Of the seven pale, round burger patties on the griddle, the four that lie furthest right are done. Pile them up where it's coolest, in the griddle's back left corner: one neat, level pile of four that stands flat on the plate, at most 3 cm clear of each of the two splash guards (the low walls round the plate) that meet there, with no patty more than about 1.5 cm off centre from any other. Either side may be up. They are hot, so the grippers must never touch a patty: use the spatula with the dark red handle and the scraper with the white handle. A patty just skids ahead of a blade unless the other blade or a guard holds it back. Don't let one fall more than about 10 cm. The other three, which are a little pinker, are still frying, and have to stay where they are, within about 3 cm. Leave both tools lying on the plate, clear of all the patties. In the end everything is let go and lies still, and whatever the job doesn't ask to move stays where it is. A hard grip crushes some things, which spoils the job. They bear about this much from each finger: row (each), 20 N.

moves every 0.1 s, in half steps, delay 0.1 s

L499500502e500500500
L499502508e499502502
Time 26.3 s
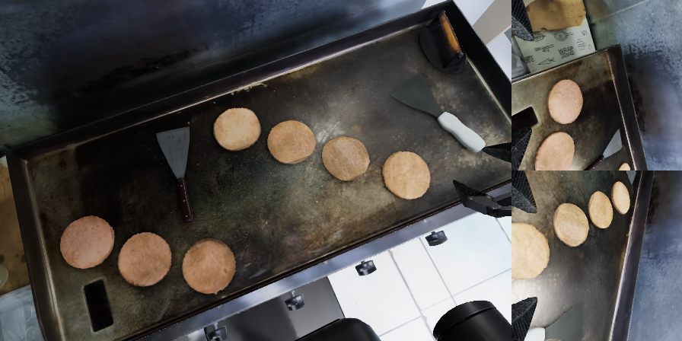C573 R597662306444560558573502569095e620671212 L391661228500557582600503498095e438673142

L499504516502502501500e498502506
L499504527e497504508
L499506535504502501500e494504511
L502508545505504504500e496506513
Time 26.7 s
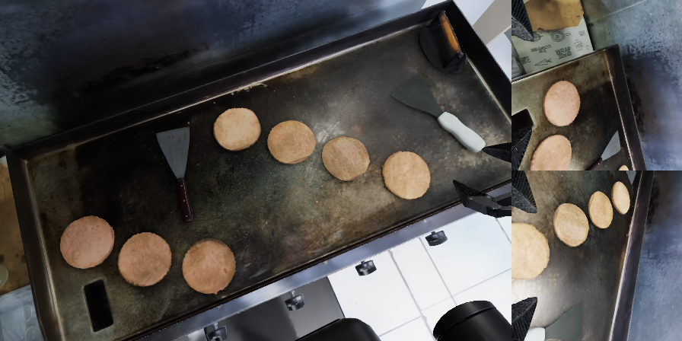C573 R597662306444560558573502569095e620671212 L390661232500556583600504497095e437674144

L502510551505506504500e495508515
L506510559508506503500e494508519
L507508566508504503500e491508520
L512506571508504501500e490508524
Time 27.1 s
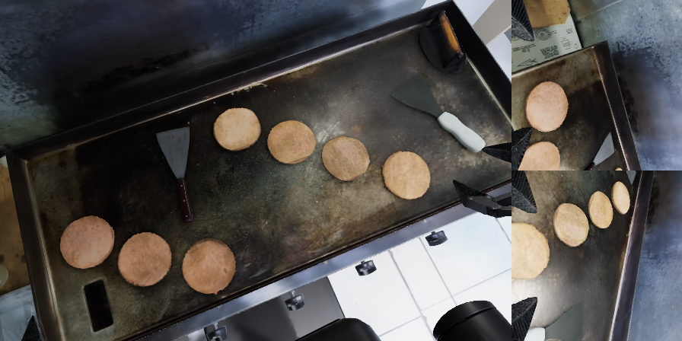C573 R597662306444560558573502569095e620671212 L390663243500553585600508495095e436675147

L516506579510506501500e487508525
L521506583512506502500e490508524
L526504585510506501500e489508526
L531502589510504501500e486506529
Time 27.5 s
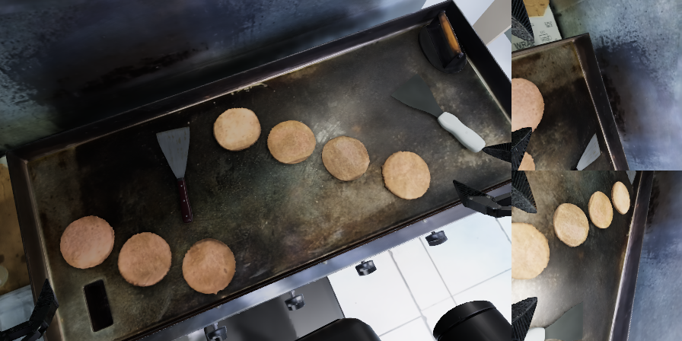C573 R597662306444560558573502569095e620671212 L393664259501546589599509494095e434677152

L537498591513504500500e488506530
L544500589513504500500e490508530
L546498589511502497500e489506532
L555498588512502496500e487504533
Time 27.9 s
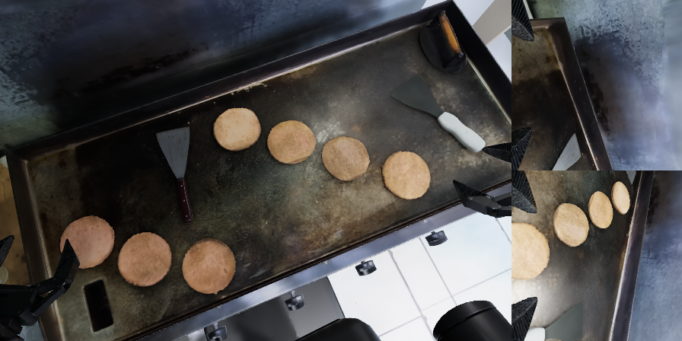C573 R597662306444560558573502569095e620671212 L399664277501538593599510494095e432678157

L557496582511502497500e489504532
L563502576508502494500e489504534
L566502573507500492500e487502533
L566504568507498492500e489502534
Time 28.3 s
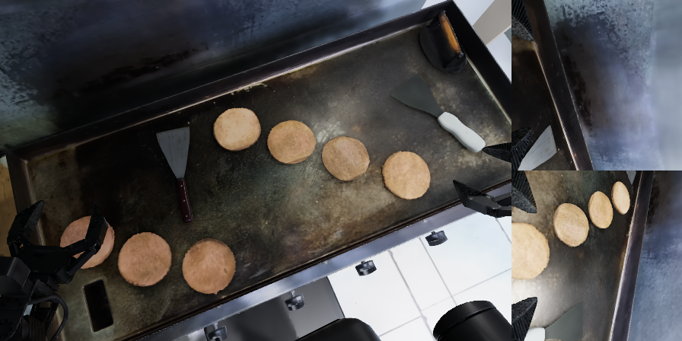C573 R597662306444560558573502569095e620671212 L412664295501530595600506496095e429679165

L566506560504498493500e489502532
L569512553501498492500e489500532
L569514546501496492500e490500530
L568518537499494491500e490500528
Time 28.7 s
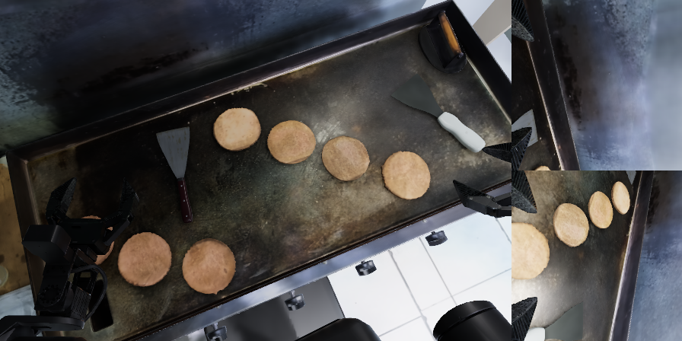C573 R597662306444560558573502569095e620671212 L423665305499528596600501500095e427679170

L566526529494496492500e490498528
L562528523494496494500e490498528
L558532517491494495500e491498527
L558538509489494494500e491496527
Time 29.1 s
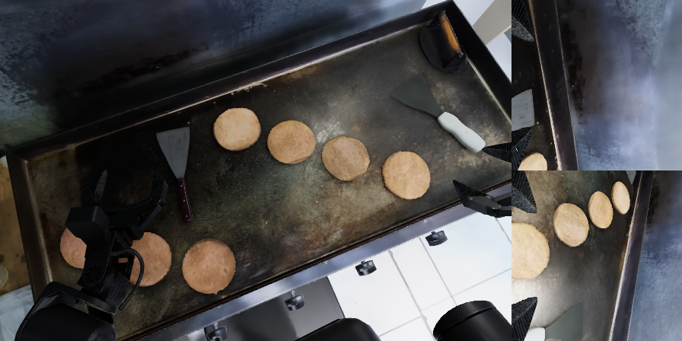C573 R597662306444560558573502569095e620671212 L435671311495532595600496506095e426679176

L551536505489494496500e492496525
L547540497486494497500e494496523
L542540493486494497500e495496521
L537542489485494499500e494496517
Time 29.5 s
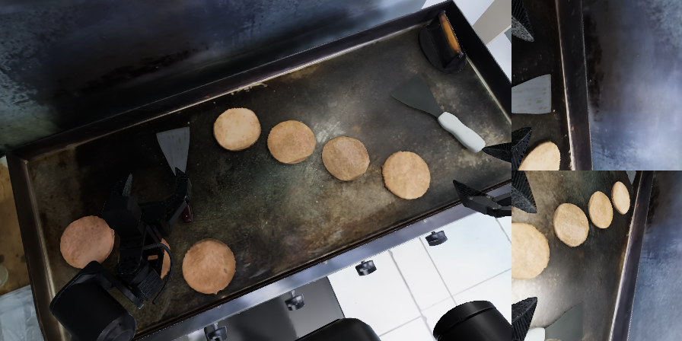C573 R597662306444560558573502569095e620671212 L444679311491540591599494513095e425679181

L532540486485494501500e495496515
L529538482487496502500e496496513
L525534481487496502500e494496511
L520534479487496502500e494496511
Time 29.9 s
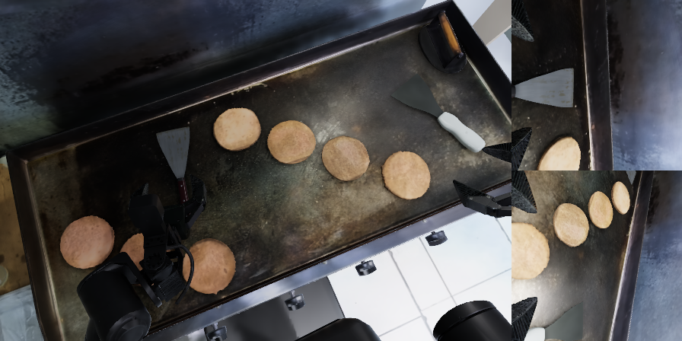C573 R597662306444560558573502569095e620671212 L450687307486549586598496519095e424678184

L516526484491496503500e495496509
L511524485491496503500e497498508
L511520487491498501500e497498508
L507514492e499498504
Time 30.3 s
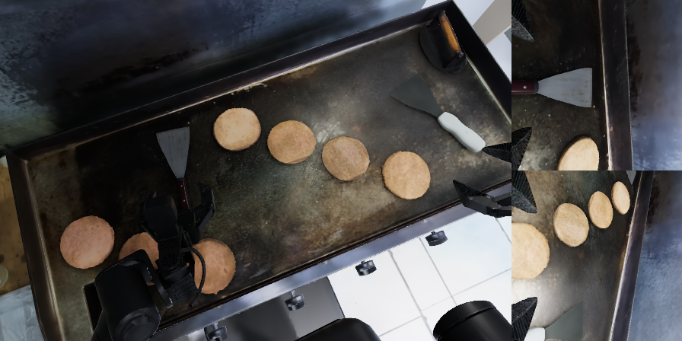C573 R597662306444560558573502569095e620671212 L453692304482556581598499522095e423677185

L504508495e497498501
L501506496e499498502
L501504496
hold
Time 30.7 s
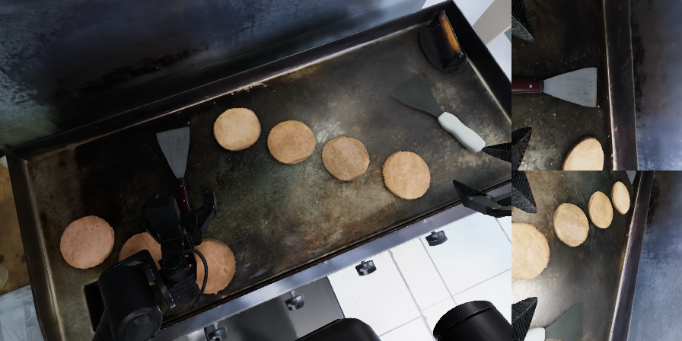C573 R597662306444560558573502569095e620671212 L453693303482556581597500522095e423677185

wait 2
R504502506e501500503
R515512524e501502511
R528524547e501502522
R537534565501500503500e502502530
R543546578e502502537
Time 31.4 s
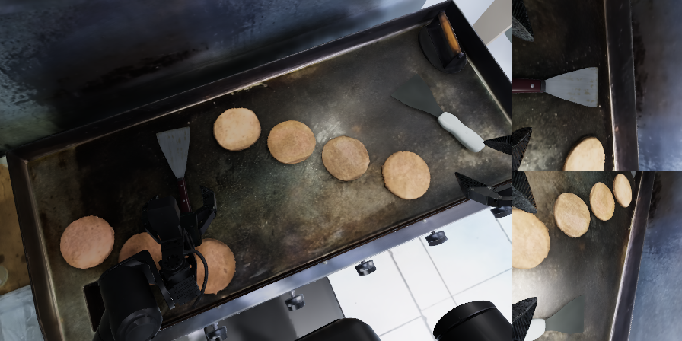C573 R602666313445560558573501569095e620672215 L453693302482557580598499522095e423677185

R547558587501498503500e502502543
R543566591e503500547
R542572588e501498547
R536572582501500503500e502498545
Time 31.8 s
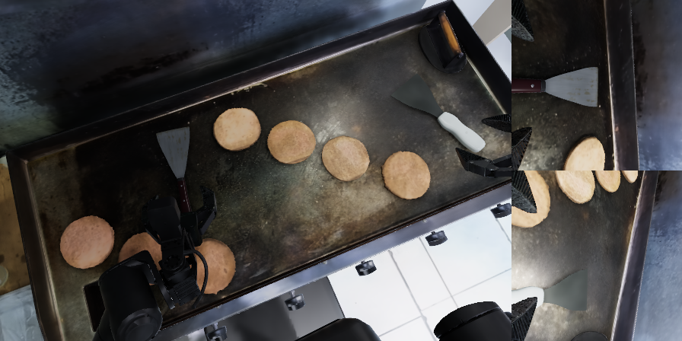C573 R611678330444559558572500569095e621672223 L453694302482557580598500522095e423677185

R531566572e500496538
R525558557501502503500e502496532
R517544544e501496523
R509528524e499498515
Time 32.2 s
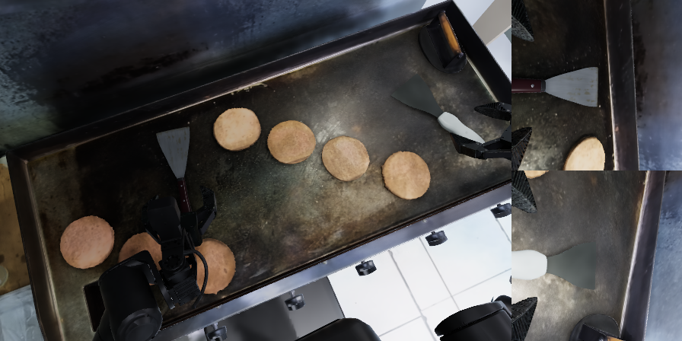C573 R618691344444558560573500568095e621671230 L453694302482557580598500522095e423677185

R503510511e500500506
R501500504
hold
hold
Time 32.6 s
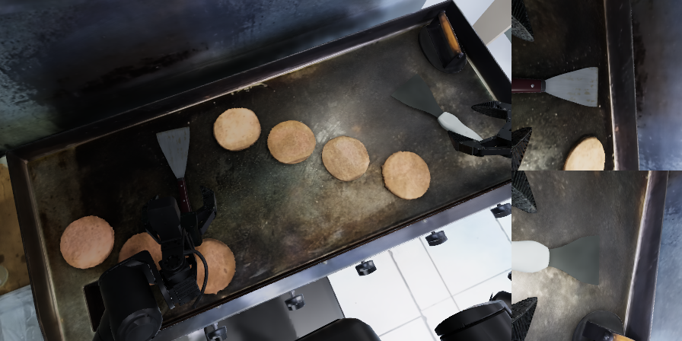C573 R618694346444558559573501568095e621671231 L453694302482557580598500522095e423677185

hold
R499504502503502499469 L501506503497500501460
R499510504501504498469 L501510504497500501460
R497512501500504500473 L502510507500500500460
R497512501500502500486 L500510506500500500466
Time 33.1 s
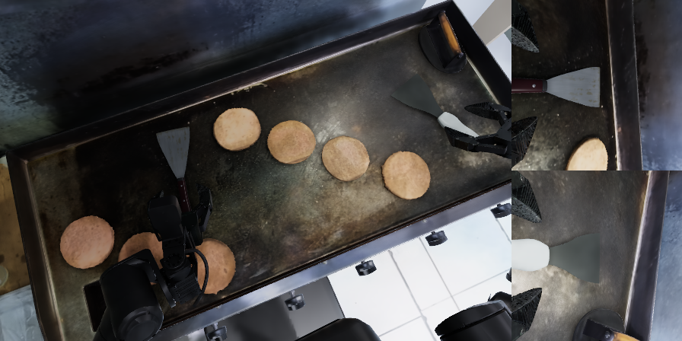C573 R619695347445558561574500567072e620671231 L453695303482557580598500522068e423677186

R497510501 L501510503501500498482
R499510502500502500500 L501510503501500498491
R502510501 L502510501
R500510500499504502500 L499510502
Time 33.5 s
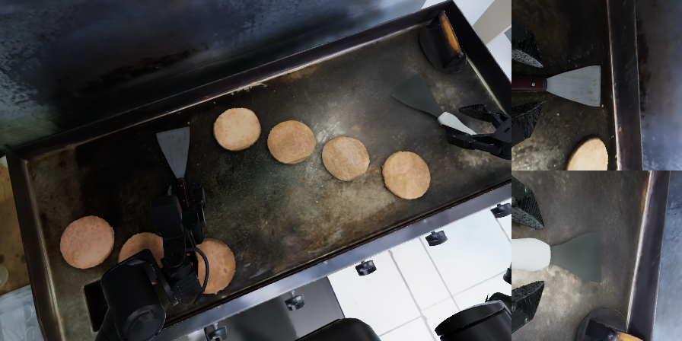C573 R618696347446557562575499566064e620672231 L453697304482557580598500522043e423678185

R499510502 L499508502
R498508499 L500506500
R498506499500500500490 L500506500500500500490
R500506500500500500490 L499506502500500500490
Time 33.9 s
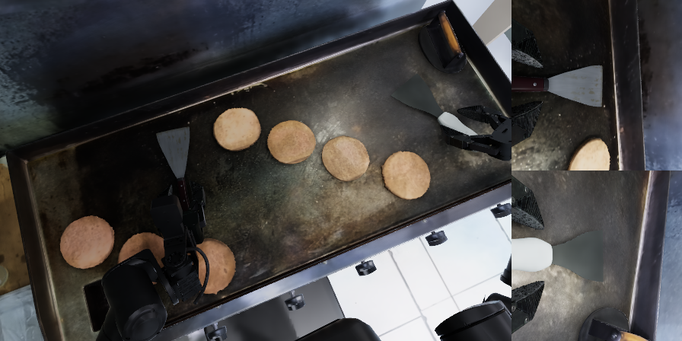C573 R618697347446557562576500565063e619673231 L454698304482557580598500522042e423678185

R500508500498502499492 L500508500497500501492
R500508500 L500506500
R498506499 L500504500
R498506499 L499504502
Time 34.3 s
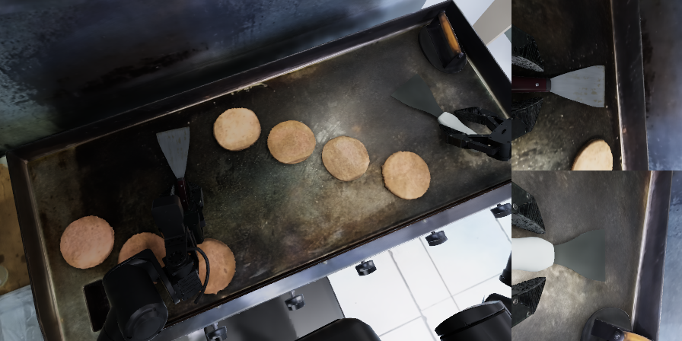C573 R618699347447558562576500565055e619673230 L453699304482557580598500522033e424678185

R500506500 L499506502
R500508500 L500506500
R501508498 L500506500
R501508498 L500506500
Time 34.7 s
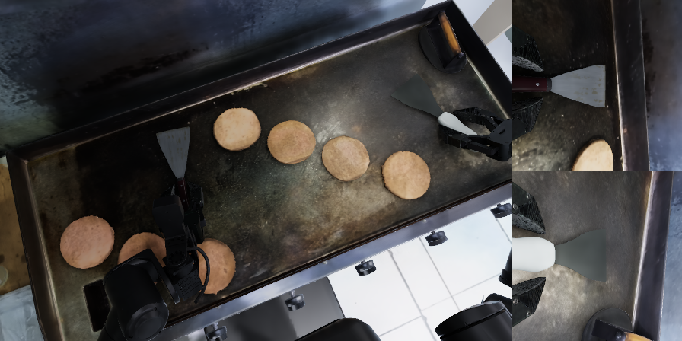C573 R618699347447557562576500565055e618673230 L453700304482557580598500522033e424678185

R501508498 L500506500
R501506498500500500460 L500506500500500500467
R500506500500500500460 L500504500500500500467
R501508498498500499460 L499504497500498500476
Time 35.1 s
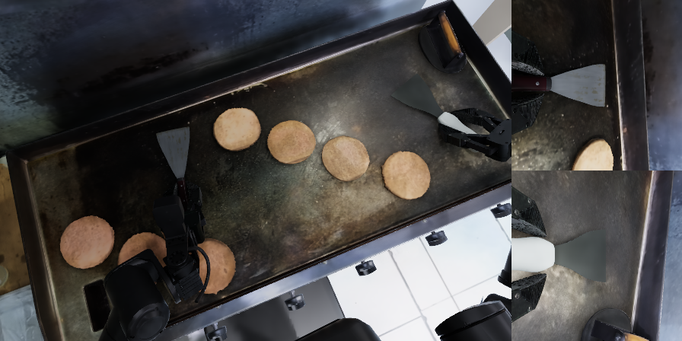C573 R618699348446557563576499565030e618673230 L454700304482557580598500522018e424678184

R503510497498502499470 L499504497498500499482
R503510497498502499470 L499506497498500499482
R503510497498502499470 L501504498500500500482
R503510497 L501504498
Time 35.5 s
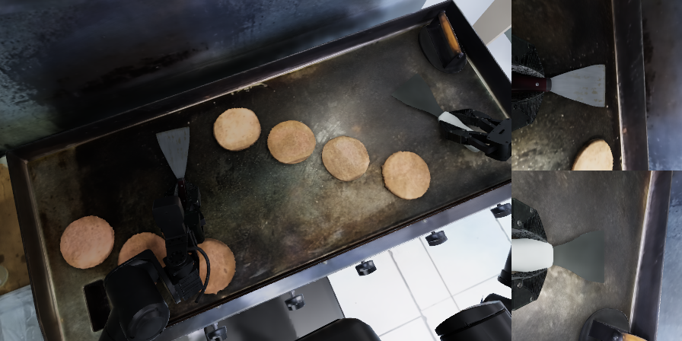C573 R618699348447557563576499565031e618673230 L454700304482557580598500522018e424678184

R503510497 L501504498
R503510497 L501504498
R503510497 L501504498
R503510497 L501504498
R503510497 L501504498
R503510497 L501504498
R503510497 L501504498
R503496497 L501490498
R503482497 L501476498
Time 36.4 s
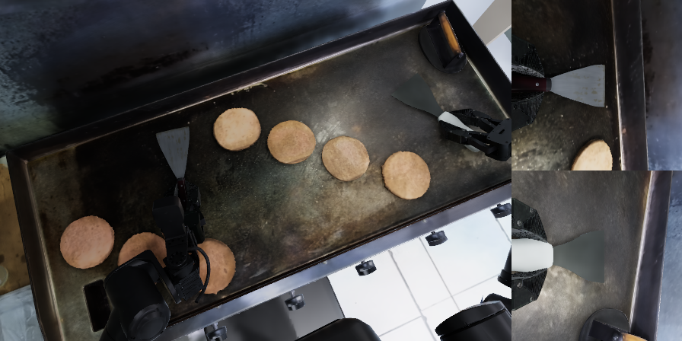C573 R618699348447557563576499565031e618673230 L453700304482557580597500522019e424678184

R503456497 L499450502
R502434501 L497424508
R501454503 L496438513
R499482502 L496466513
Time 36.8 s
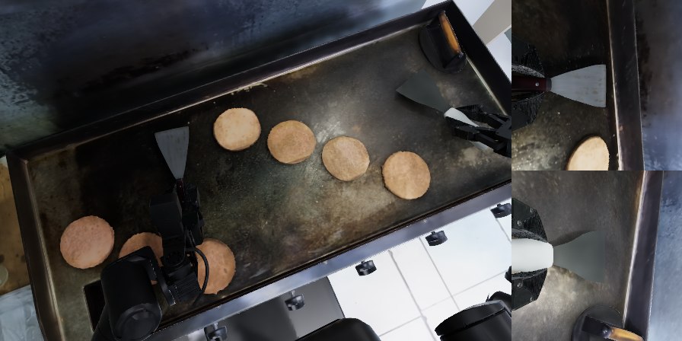C573 R618691347447558562576500564031e620672231 L454693303482558579598500522019e423677188

L498486506
L498486506
L498486506
L498486506
L499490504
